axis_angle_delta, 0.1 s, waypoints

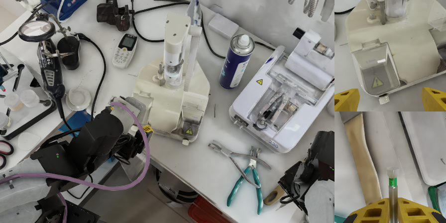R 275 -282 60, 15 -19 -97, -53 -84 9, 7. L 264 136 104, 79 -14 -60, -18 -98 -1, 63. Camera 46 -47 831, 35 15 -92, 41 -91 0

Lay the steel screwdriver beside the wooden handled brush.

right position: 0.2 -0.5 -1.7; rotation: -0.27 -0.38 -0.89 0.2; gripper: 0.0
left position: -0.1 1.3 -2.1; rotation: -0.51 -0.86 0.05 0.3; gripper: 7.4
